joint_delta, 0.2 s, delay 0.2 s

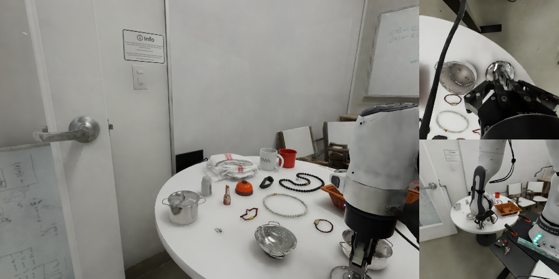R joints 31 35 -5 -139 14 171 18, 415 180 31, -3 -3 -100, 8 100 -3, 15. Camera 430 639 403, 61 -75 -25, -78 -63 1

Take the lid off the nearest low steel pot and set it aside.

R480518520509505529488485
